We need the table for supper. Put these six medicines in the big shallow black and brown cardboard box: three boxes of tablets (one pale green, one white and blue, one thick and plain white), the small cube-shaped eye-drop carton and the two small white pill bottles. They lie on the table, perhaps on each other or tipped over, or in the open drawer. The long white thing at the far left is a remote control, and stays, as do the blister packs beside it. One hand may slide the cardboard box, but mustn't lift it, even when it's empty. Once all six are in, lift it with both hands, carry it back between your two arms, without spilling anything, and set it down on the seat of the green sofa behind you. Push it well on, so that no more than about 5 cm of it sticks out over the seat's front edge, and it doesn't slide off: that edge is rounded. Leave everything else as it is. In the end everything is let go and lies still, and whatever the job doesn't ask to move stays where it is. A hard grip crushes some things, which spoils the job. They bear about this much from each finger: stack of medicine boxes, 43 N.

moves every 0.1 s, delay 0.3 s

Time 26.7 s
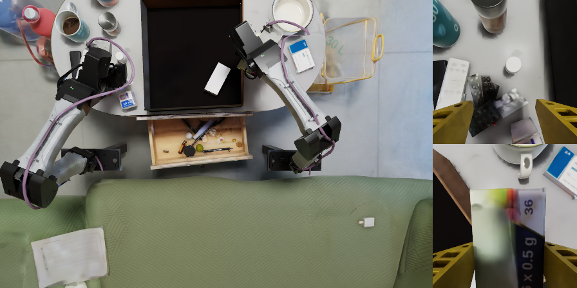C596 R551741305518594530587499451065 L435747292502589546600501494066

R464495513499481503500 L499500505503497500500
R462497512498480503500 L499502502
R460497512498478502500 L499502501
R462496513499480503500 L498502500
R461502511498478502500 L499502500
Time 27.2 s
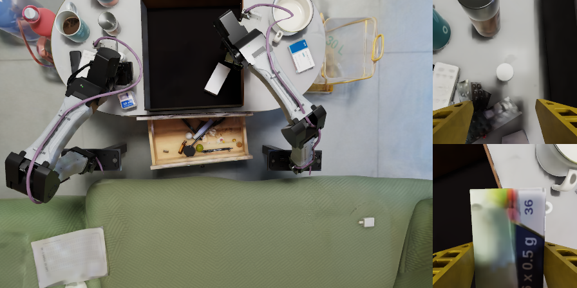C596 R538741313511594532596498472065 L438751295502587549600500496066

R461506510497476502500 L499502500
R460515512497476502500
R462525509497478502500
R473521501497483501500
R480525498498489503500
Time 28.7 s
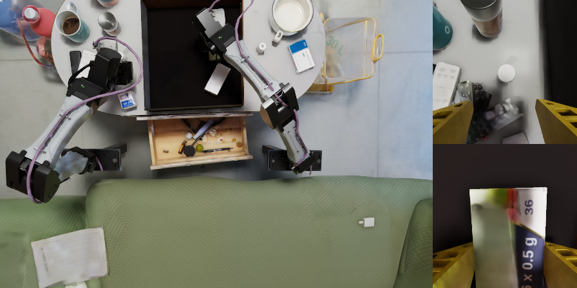C596 R521770320502596528599494511065 L437751295500587550600501498066

R486496500503498506500
R487499500502498506500
R487501500502498506500
R486501500502498506500
R486501500501498505500
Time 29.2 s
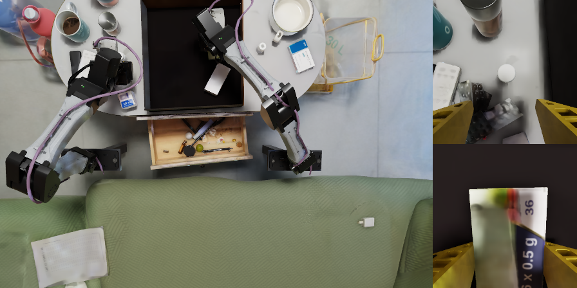C596 R520770321501595530599496511065 L437751295500587550600501498066

R487501500501498505500
R487501500501498505500
R487501500501498505500
R487501500501498505500
R487501500501498505500
R487501500501498505500
R487501500501498505520 L500511506
R487501500501498505520 L500523512
R487501499500498505512 L500529516
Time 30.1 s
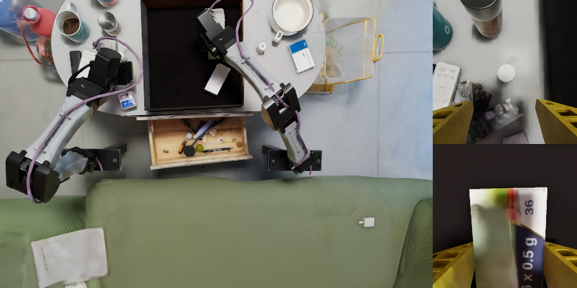C596 R520770321500595531599496511065 L437751295500587550600501498066

R488498499500498504500 L501527518
R491498499500499503500 L501512516503501498500
R495498500 L502508517504501498500
R498498501 L503508516504501498500
R499498501 L502511515502501498500
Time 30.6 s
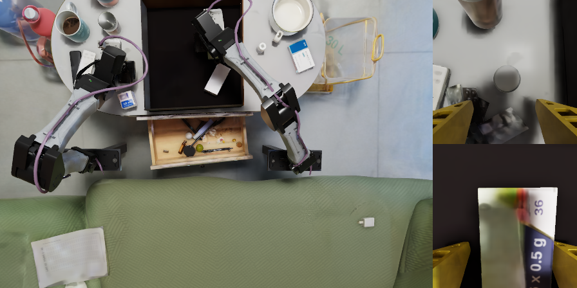C596 R518771321497595531599499512084 L437762297498588547600503498066

R500498501 L501511512
R500498501 L500508511
R500498501 L501506510
L501506509
L501504507
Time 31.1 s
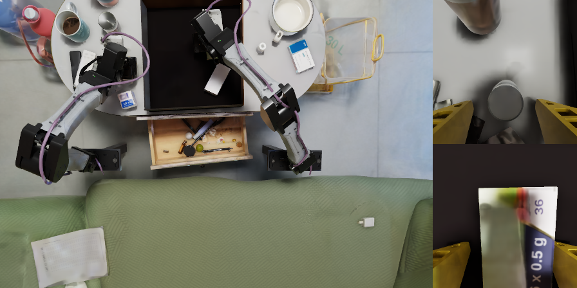C596 R517771321495595531599501513084 L438766301499588548600503498066

R502502499 L501505507
R502502499 L500505507
R502502499 L500504506
R502502499 L500502505501501499495
R502502499 L500500504501501499495
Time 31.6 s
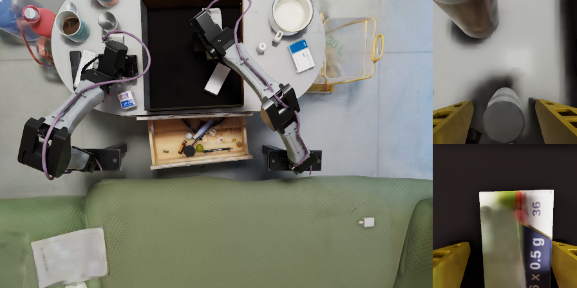C596 R516770322495595532599501513084 L438769303499587549600502498066

R502501499 L500499503501501499492
L500500502500501499492
L499500502500501499492
L500500501500500499492
L500500501500500499492
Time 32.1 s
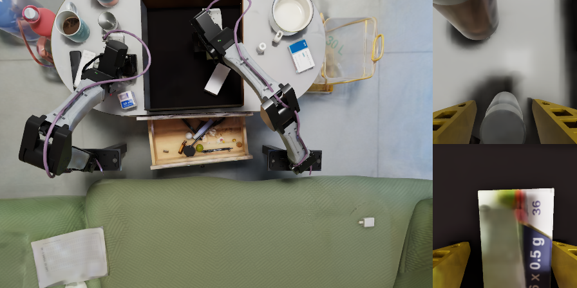C596 R516770321495595532599501513084 L438770304499587549600502497055

L501500500500500499492
L500500500500500500492
L500500500500500500492
L500500500500500500492
L499500500500500500492
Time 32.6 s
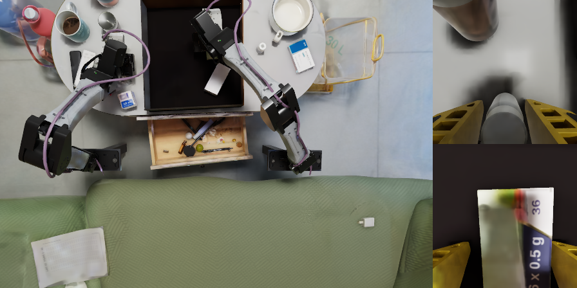C596 R517770321495595532599501513084 L438770305500587549600501497042

L499500500500500500492
L500500500500500500492
L500500500500500500492
L500500500500500500495
L500500500500500500495
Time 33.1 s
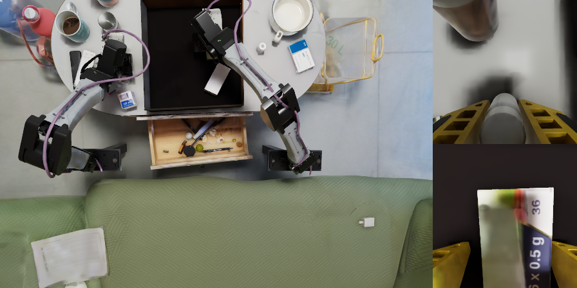C596 R517770321495595532599501513084 L438770305500587549600501497030

L500500500500500500506
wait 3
R500485500 L504487502500502500500
R500469500 L508473504500504500500
R504446501 L513453508500506500500
R507430501 L518434512501508500500
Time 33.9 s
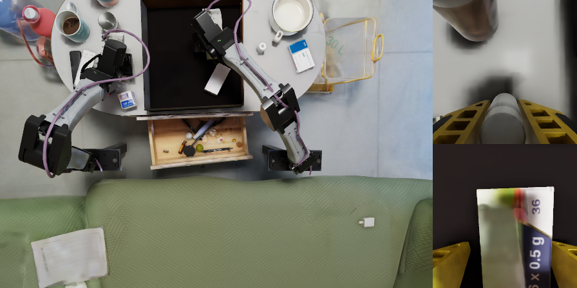C596 R517770321495595531599501513084 L438770305500587549600501497029

R528434494501498500500 L523424514502509499500
R546443487501495499500 L526423510501511500500
R557461484501494499500 L527441506499512501500
R553467490504494502500 L527459503497513501500
R541473496507492505500 L526475503495513502500
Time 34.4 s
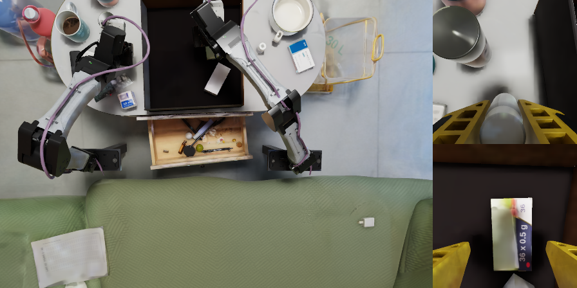C596 R519753321495594532599501513084 L443753312504586551600501491029

R521480501508492506500 L520489500494510503500
R519482502508492507506 L524493504495512502500
R522482502509492507506 L529493508497513502500
R531482499508491507500 L536492515499516501500
R524478503509493507500 L531492511499513500500
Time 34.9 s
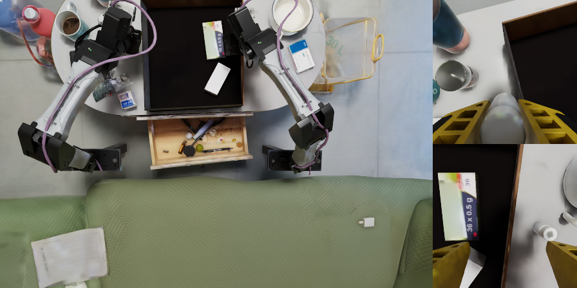C596 R542748314498595530599497516085 L453738317511586550597501477029

R523477505510492507500 L531497510499514500500
R524480503509492506500 L532501511499514500500
R530484498508491506500 L537505515500516500500
R523483501508492506500 L531504510500513500500
R524483502509492505505 L529509508500512500500
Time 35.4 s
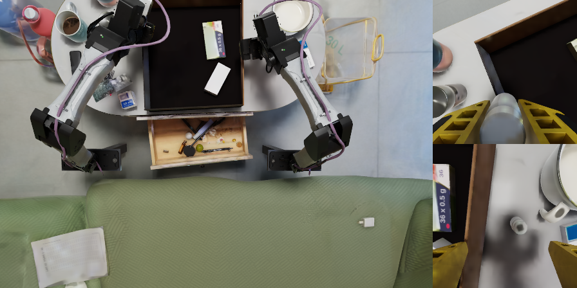C596 R556747311495594533598498520089 L463738324517587546593501463029

R525485501509491505505 L528513509500511499500
R530488498509490505500 L531517513501511499500
R523487500508491505500 L527514511501509498500
R523489502509491505500 L526515510502508498500
R523493502510490505500 L525515511503508497500
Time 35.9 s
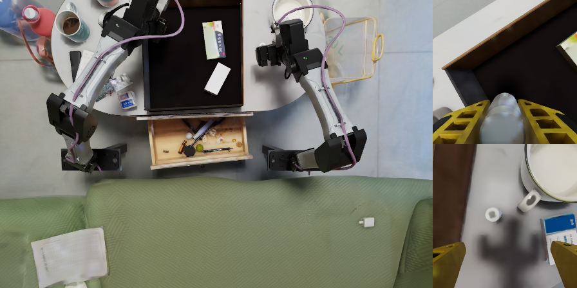C596 R570748307492594535597499525094 L473745330522588542587502450029

R528498499509490505500 L527518514504509497500
R522494502509492505500 L524513512504508497500
R520496505510491505500 L521511510503507497500
R518498505511490505500 L519505508504505497500
R518502502510490504500 L519502509504505496500
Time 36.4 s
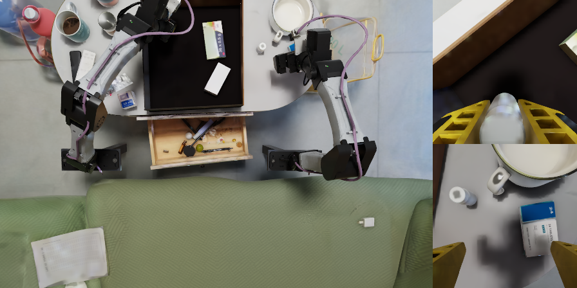C596 R585751303490593535596500528094 L479757333525589538582501443029

R518500504510491504500 L518502507504504497500
R508493508510492503500 L516501505503504497500
R505490509510492503500 L513500504503503497500
R503491509510493503500 L512500504503502497500
R504493506509494504500 L511502503502502498500
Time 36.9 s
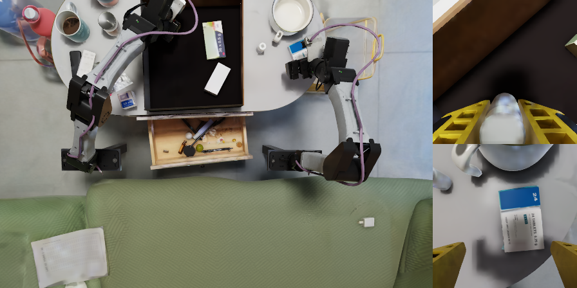C596 R596758300486592536595502531094 L482764335527589537580501439029

R504494506508495504500 L509505500
R503492507508495503500 L508507499
R501491508508494503500 L508506498
R501492507507495503500 L508506498
R502494506507495503500 L508508497
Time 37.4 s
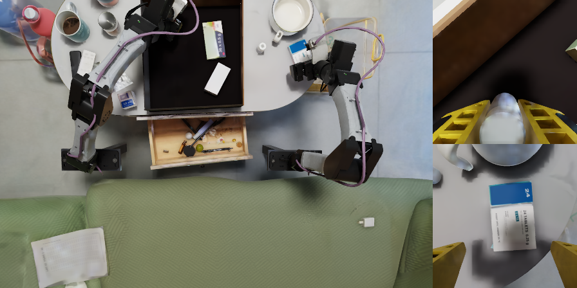C596 R600760300484591539594502535094 L483765336528588539579502439029

R500494506507496503500 L508507497
R498493506506496503500 L507506497
R496491507506496503500 L507504498
R496490508506496503500 L507502498
R496490508506497503500 L507502497
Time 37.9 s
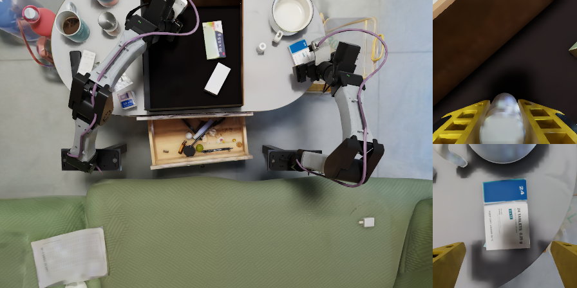C596 R602761299484590540593501536094 L483766336528588539579502439029

R496490508506497503500 L507502497
R496491507505497502500 L507502498
R497492505504498502500 L505502498
R498493503503499501500 L502501499
R500494502
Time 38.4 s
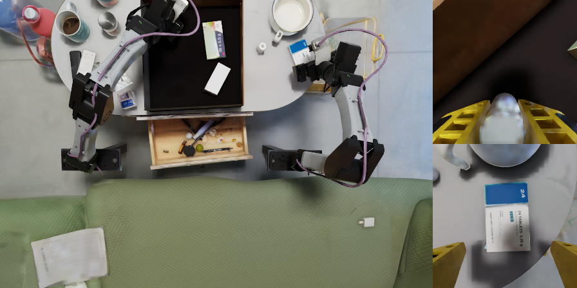C596 R602760300481589542592502538094 L485767336529587539578501438029

R500496502
hold
hold
hold
R499511506 L500499500500500500520
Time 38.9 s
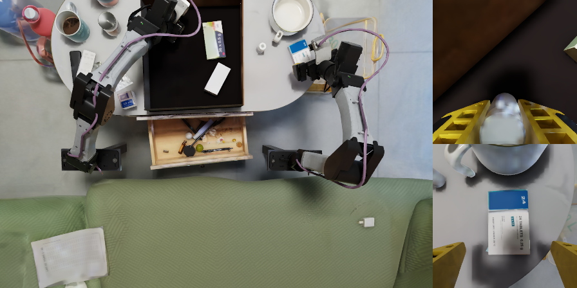C596 R601758301480588544592502539094 L485767336530587538578501438029

R498521511 L500499501500500500520
R498523510 L500499500500500500512
R498528509
R496527507
R495526507
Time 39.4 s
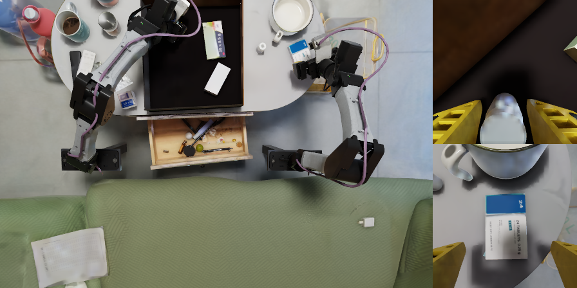C596 R602760304480587546592501539094 L485767336530587538578501437048

R494526504497500500500
R495523503497500500500
R496522502497501500500
R496521501497501500500
R495521500496501500500
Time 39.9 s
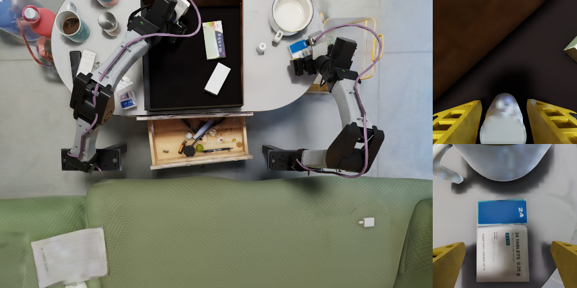C596 R601766307479586546592501540094 L485767336530587538578501437048

R495521499496501499500
R495521499496501499500
R497518498496501499495
R499516496496501499495
R499514495496501499492
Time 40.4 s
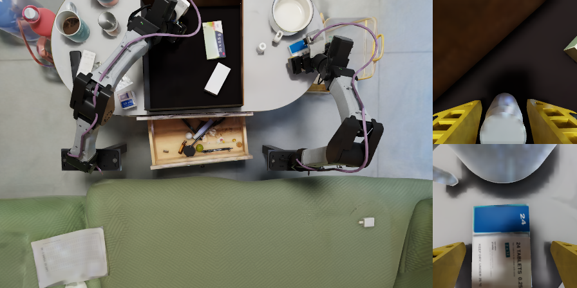C596 R600769310479586546592501540094 L485767336530587538578501437048

R499514495496501499492
R499514495496502499492
R499514495496501499492
R499512494496501499492
R500508495497501499492
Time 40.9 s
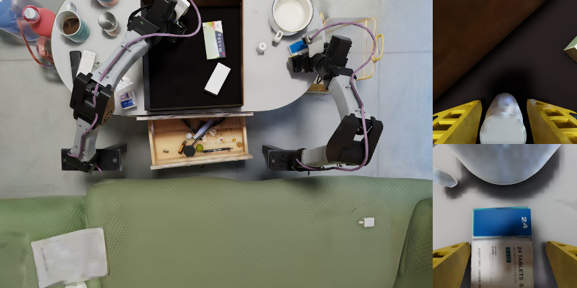C596 R600770310479586547592501540082 L485767336530587538578501437048

R500503498499501500492
R500501499499501500492
R500501500500500500492
R500501500500500500492
R500501499500500500492
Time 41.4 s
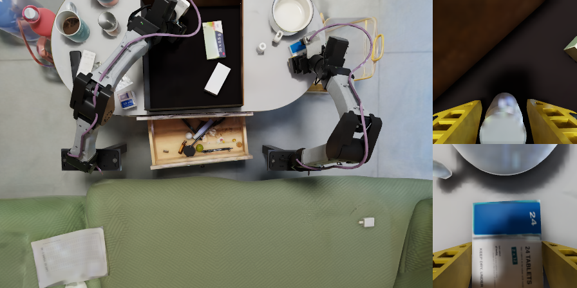C596 R599773309480588544592501539067 L485767336530588538578501437048

R500501499499500500492
R500501499499500500495
R500501499499500500495
R500501499499500500506
hold
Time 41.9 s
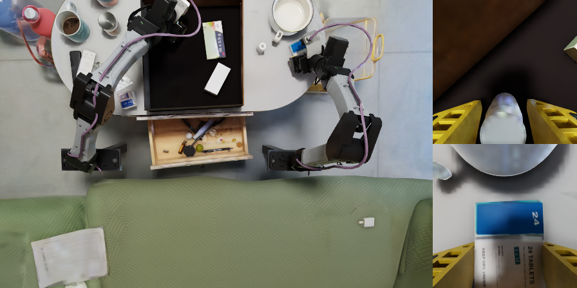C596 R599773309480587544592501539063 L485767336530587538578501437048

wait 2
R500485499 L500486501
R500470499 L500472501
R500447499 L497452496
R499425502 L492441489
R492420504505499500500 L483447476499503500507
R484429500504498500500 L477450469500506500507
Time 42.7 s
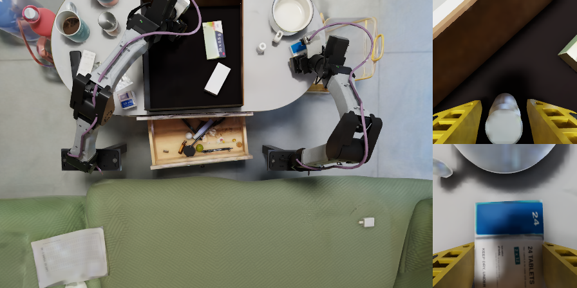C596 R599771308480589541592503539063 L486762337530587539578501437048

R478445493 L474454465501509499500
R483464491 L480469474501507499500
R478470494500496501500 L477483474500507500506
R470471496502493501500 L474494471500508500506
R460469499504490501500 L470496464500510500500
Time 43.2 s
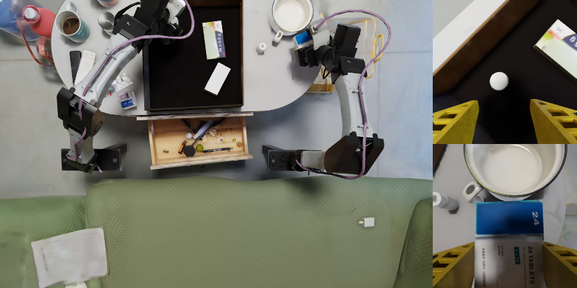C596 R595749310480588542591501541063 L482746328533587537574501433054

R468471501505492501500 L478488475503508498500
R469476502505493501500 L482482479505508497507
R467480502505494501500 L482483478506509496507
R458482503505492501500 L476490469504510497500
R465483504505494501500 L479491475503508498500
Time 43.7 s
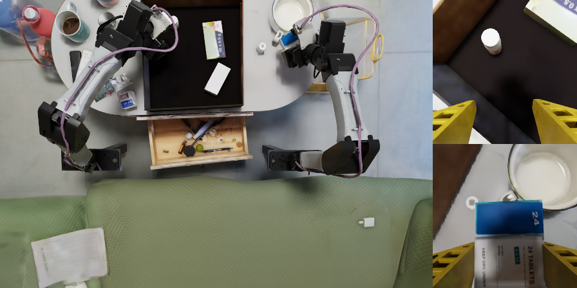C596 R582744308475589537586503551063 L472746317534589529567499426061

R467486506504494501500 L480489476504508498506
R467488506504494501500 L480491474504509498506
R459488506504493501500 L474494466503510498500
R466487505504494502500 L479493474503508498500
R466486506504494502500 L480493473503508498507
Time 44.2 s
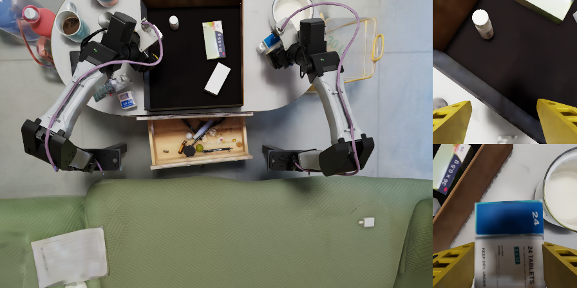C596 R567743307472589535580502560063 L464744306538589527559499419071

R465486506504494502500 L480497470502509498507
R458487506504493502500 L474501462500510498500
R464488504503493502500 L479499470501509498500
R465488504503494502500 L480500469501509498500
R465487505503494502500 L480504466500510499500
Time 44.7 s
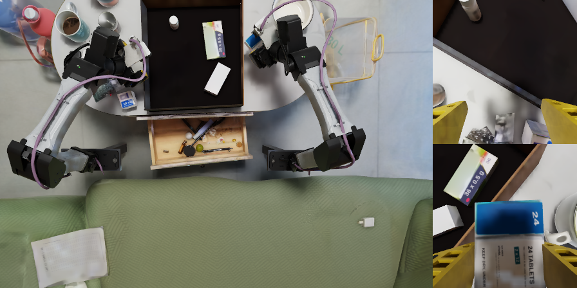C596 R553743307468589532574502568063 L456743296541588525552500414078

R457487505504492502500 L475508459499511499500
R464487503503493502500 L480506466499509499500
R465488503503494502500 L481508466499509499500
R465488503503494502500 L481511465499510499500
R458488504503492503500 L477515460499510499500
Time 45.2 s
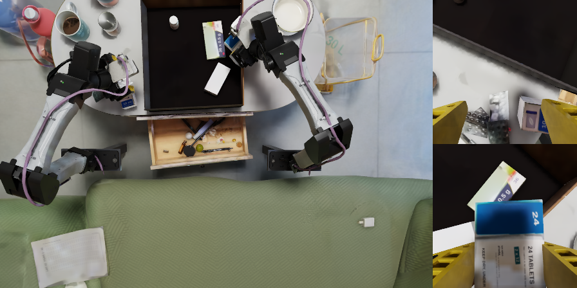C596 R537743307465589528566502576063 L447744286544587521543501410078

R465488502503493503500 L482511466499509498500
R465490502502493502500 L487509470499509498500
R464491502502493502500 L489509473499508498500
R456493503502491503500 L487512471499508498500
R465494500502493502500 L490510474499506498500
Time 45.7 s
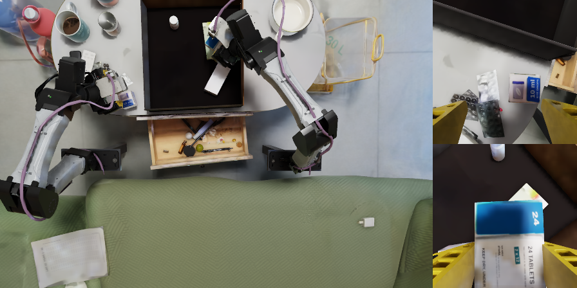C596 R522743307462589525557502582063 L438747275546587517534501406078

R467500499501491502500 L496506481499505498500
R467504500501490502500 L500503487498503498500
R462508502502487503500 L501503489498502498500
R468506499502489503500 L501503490498501498500
R472511497501487504500 L501503490498501498500
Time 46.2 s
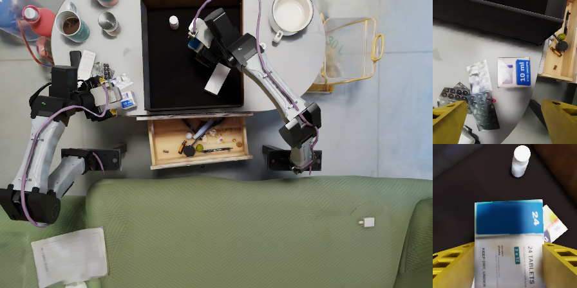C596 R509746308460589521550502586063 L435749271546587515528502404078

R473514499502486504500 L501503490498500498500
R471518502502485505500 L500502491
R473513503503487506500 L500501494
R475510502503489506500 L500500498
R478503503504490507500
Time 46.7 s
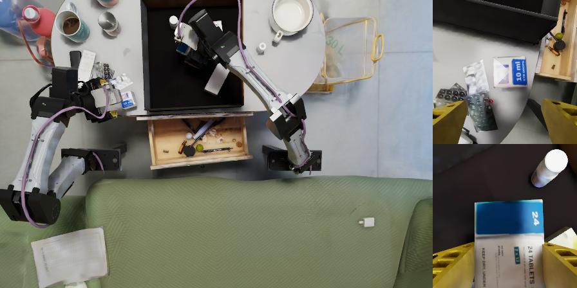C596 R500758307460591514538502593063 L435750269548587514527501404078

R478500505504491508500
R480499505504492508500
R483499504504494507500
R485497504504495507500
R487497503503496506500
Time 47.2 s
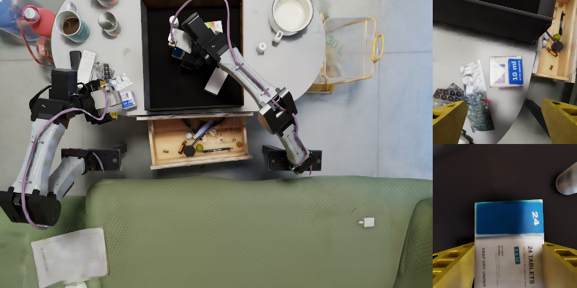C596 R496766306459591510530503595063 L435750268548587513527500404078

R489500502502496505500
R491504500501496505500
R492505500501496505500
R492503500501497505500
R492499500501497504500
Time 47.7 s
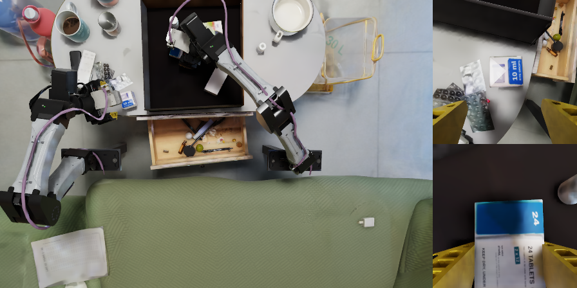C596 R494768307457590511528502596063 L435750268548587513527500404078

R494498499500497503500
R494498498500497503500
R494498499500497503500
R494498499500497503500
R495498499500498503500
